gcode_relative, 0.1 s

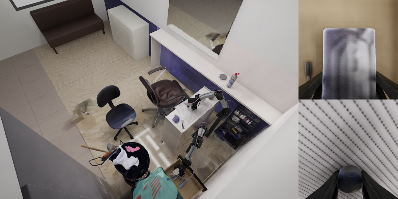R 287 50 288, -1 0 -100, 69 -72 -1, 32. L -165 746 193, 0 47 -88, 100 -3 -1, 66. Camera -263 1209 2139, 45 -35 -82, -61 -79 0

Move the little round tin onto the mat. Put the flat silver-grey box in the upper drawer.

T1 G91 G1 X0.0 Y0.0 Z0.0 A0.0 B0.0 C0.0 S0.0
T2 G91 G1 X-0.4 Y-0.8 Z-0.7 A0.0 B0.0 C0.0 S24.6
